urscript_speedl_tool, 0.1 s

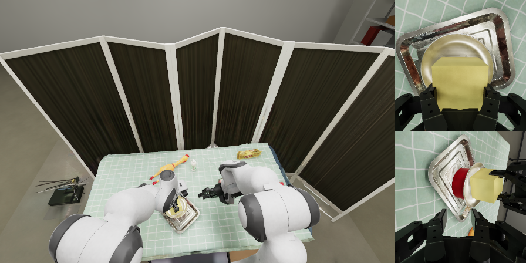R 30 1039 475, -80 60 -3, -60 -79 -12, 38. L -144 1051 429, -1 100 -1, 47 0 -89, 57. Camera 1161, 0 71 70, 100 0 0

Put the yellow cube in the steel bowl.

speedl(in_tool([0.000, 0.000, 0.000, 0.00, 0.00, 0.00]), a=5) # right
rq_move(141) # right
speedl(in_tool([-0.002, -0.002, 0.006, 0.00, 0.00, 0.00]), a=5) # left
rq_move(204) # left
